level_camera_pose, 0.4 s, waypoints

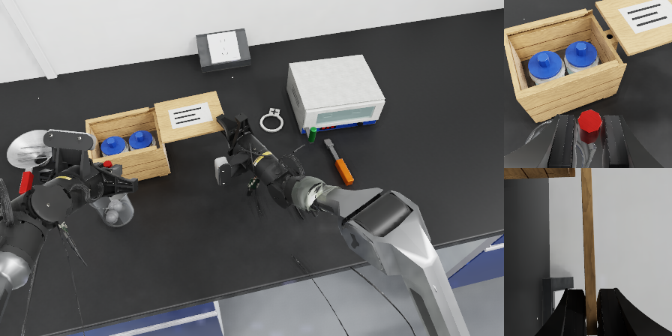R -66 665 577, -63 -1 78, 0 -100 -1, 6. L -265 587 399, 11 64 76, 99 0 -13, 15. Camera 778, 0 82 57, 100 0 0
R483666394437499578500400499006 L434647350511564576599500487015

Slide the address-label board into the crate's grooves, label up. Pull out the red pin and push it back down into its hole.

R483669394438500578500400499000 L434647350511564576599500486000
